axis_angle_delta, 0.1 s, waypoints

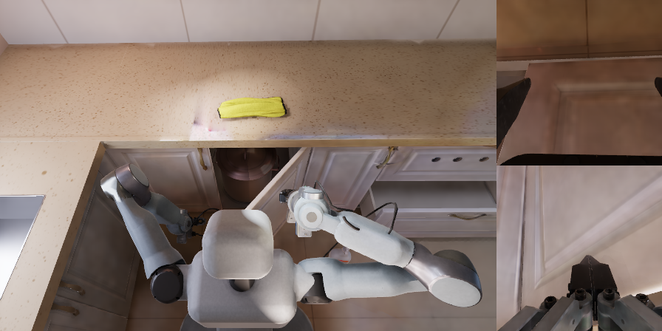R 320 -151 602, 64 13 -75, -7 99 11, 0. L 408 277 126, 43 -2 -90, 3 100 0, 101. Camera -189 -35 1532, 55 2 -83, 0 -100 -2

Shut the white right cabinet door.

right position: 2.4 3.0 -1.1; rotation: -0.51 0.76 -0.40 0.8
left position: -1.0 0.3 -0.3; rotation: 0.15 0.98 -0.12 1.2; gripper: 10.1
